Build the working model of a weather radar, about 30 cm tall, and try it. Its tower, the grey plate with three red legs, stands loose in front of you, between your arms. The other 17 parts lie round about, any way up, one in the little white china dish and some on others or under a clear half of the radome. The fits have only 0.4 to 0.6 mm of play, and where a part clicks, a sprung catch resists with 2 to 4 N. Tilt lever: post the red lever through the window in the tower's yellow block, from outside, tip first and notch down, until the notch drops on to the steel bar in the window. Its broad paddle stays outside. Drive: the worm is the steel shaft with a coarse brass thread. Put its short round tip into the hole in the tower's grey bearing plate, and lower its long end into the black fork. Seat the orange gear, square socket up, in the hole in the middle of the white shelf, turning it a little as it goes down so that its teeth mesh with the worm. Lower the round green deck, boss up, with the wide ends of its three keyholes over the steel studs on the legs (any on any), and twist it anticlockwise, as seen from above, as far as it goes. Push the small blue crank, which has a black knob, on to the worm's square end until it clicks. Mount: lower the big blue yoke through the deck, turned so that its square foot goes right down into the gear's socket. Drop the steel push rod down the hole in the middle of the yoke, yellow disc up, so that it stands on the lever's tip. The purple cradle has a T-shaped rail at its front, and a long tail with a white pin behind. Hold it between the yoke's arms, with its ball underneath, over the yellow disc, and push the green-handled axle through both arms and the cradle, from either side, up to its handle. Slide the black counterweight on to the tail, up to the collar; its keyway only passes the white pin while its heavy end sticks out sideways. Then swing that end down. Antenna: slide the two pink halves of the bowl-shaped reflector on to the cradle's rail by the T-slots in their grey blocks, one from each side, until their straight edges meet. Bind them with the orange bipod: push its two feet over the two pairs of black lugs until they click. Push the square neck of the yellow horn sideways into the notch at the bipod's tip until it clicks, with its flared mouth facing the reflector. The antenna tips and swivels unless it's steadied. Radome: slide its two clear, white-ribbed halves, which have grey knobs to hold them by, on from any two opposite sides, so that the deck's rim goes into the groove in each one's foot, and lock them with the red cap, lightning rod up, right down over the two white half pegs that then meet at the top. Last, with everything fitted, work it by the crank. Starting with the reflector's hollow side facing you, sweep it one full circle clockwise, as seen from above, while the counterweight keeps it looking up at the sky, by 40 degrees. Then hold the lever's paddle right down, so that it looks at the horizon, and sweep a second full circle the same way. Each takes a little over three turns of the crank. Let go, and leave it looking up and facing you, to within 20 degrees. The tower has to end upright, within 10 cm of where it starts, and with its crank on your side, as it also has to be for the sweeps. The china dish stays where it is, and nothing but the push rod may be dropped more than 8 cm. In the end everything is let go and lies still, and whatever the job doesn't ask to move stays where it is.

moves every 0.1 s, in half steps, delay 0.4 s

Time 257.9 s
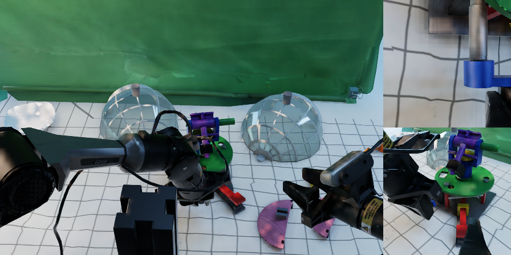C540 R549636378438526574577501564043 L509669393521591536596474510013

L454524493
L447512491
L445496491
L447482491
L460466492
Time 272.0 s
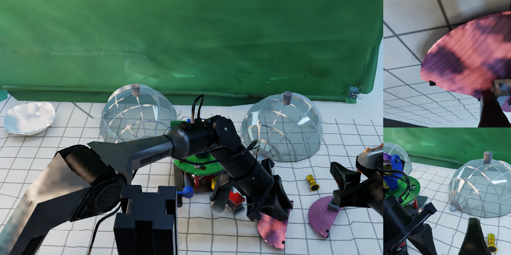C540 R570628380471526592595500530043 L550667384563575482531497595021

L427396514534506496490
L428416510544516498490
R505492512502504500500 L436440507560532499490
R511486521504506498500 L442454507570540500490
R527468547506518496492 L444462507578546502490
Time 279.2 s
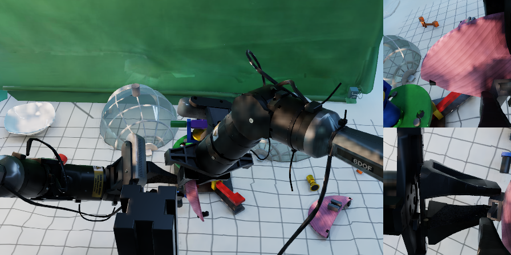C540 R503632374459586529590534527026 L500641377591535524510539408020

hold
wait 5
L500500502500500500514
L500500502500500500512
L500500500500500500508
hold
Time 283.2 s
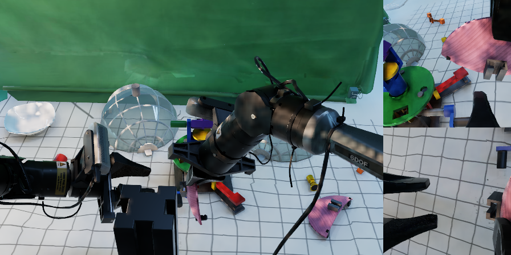C540 R505635376457587524590543505003 L487635378591531529524517405032

R519520519442564529498 L506500578428456458500
R519514521442564531498 L504504576429458456500
R519510523442564531498 L502506574429458456500
R521504525442562533498 L502508568436462457500
R522502529442562533498 L501510560442466461500
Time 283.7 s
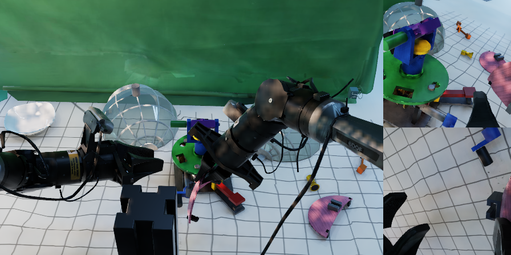C540 R509639381448584514568551447003 L489634392587524542548461422032

R524498531442560535498 L501510546458476470500
R526494535444560537498 L502508536471482480500
R528488539444560541498 L503504524483490489500
R530484540444560543498 L503502516492494496500
R534484544444558545498 L503502510
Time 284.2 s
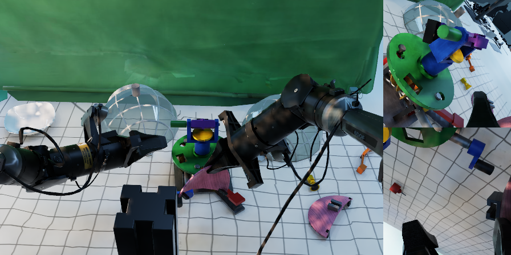C540 R514641388436576511523533408003 L488636403582521554546420461032

R539482546444558545498 L503502510
R545480548445556549498 L504500508
R551478549447556551498 L504500508
R555476551449552553498 L502500506
R557476551451550555498 L500502506
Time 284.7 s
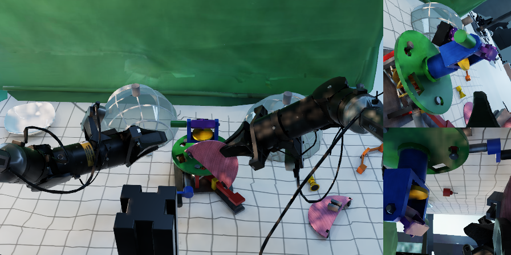C540 R521638399423561519474498403003 L488637405580521556543415470032

R542482542459542548498
R526488535466534542498
R499500518478520531498
R478510507485510521498
R474512499491504513498
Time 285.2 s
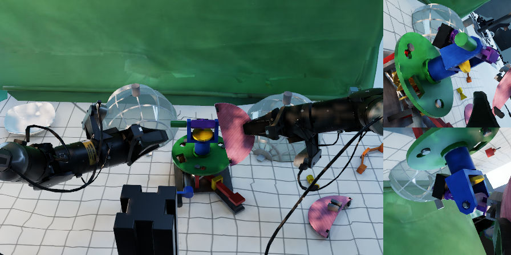C540 R533634412417543536447456428003 L489637406580521556544415470032

R474512497494502506498
R482508495
R490506497
R496504494
R498504494
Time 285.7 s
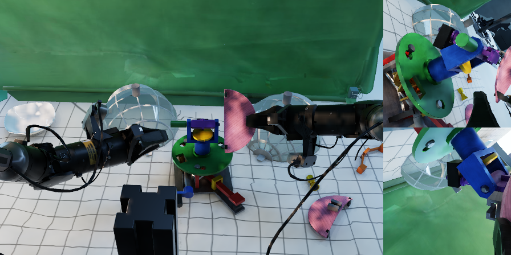C540 R531635415416535541446443438003 L489637406580521556544415470032

R498502496
R496502496
R498502496
R498500496
R498500496
R498498496
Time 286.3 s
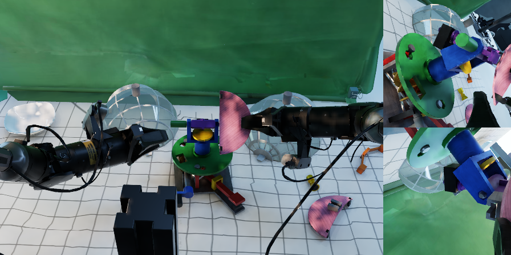C540 R530635415416535541446442439003 L489637406580521556544415470032

R498498496
R498498496
hold
hold
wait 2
R492498498
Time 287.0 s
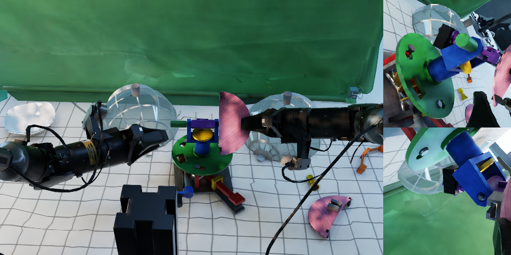C540 R530636414415535540447441439003 L489637406580521556544415470032

R486498497502498500498
R488498497
R492498498
R492498500
R490498501
R490498503
R488498503
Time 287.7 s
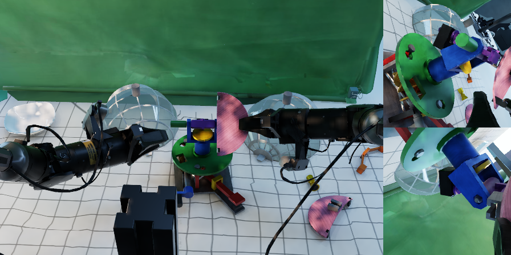C540 R528636414415534539448441438003 L489637406580521556544415470032

R492498502
R494498502
R496498502
R496498502
R496498502
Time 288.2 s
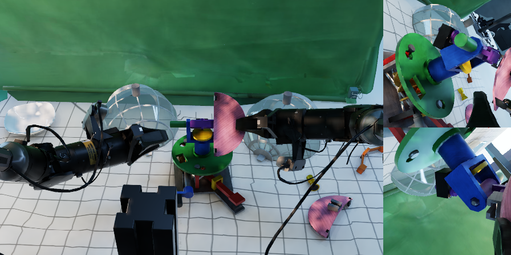C540 R527636414414534539448441438003 L489637406580521556544415470032

hold
hold
hold
hold
hold
hold
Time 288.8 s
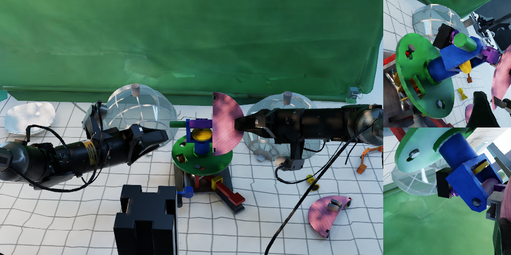C540 R526636414415535540447442438003 L489637406580521556544415470032

hold
R500496502
R500496502
R498496502
R498496504
R498494504
R500494504
R500496504
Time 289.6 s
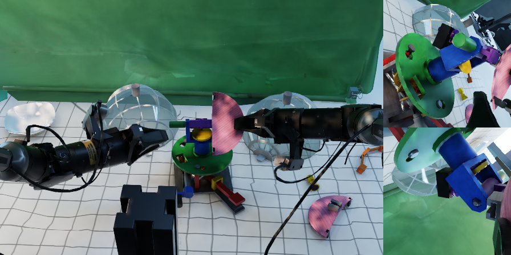C540 R526636414415535540447441439003 L489637406580521556544415470032

R500496502
R500496502
R502496504
R502496502
R502496502
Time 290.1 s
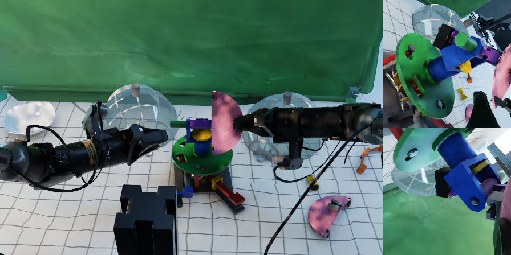C540 R526635414415535540447442439003 L489637406580521556544415470032

hold
hold
R498498500
R494498498
R492500498500500498498
R492500498
R492500498
R496500498
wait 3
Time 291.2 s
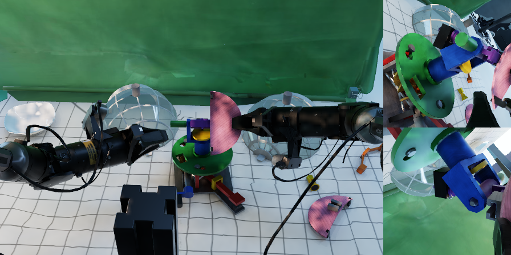C540 R525635414415535539447442438003 L489637406580521556544415470032

R498500498
R496502498
R492502498502502498498
R490502499
R490502499
R492504498
R492504496
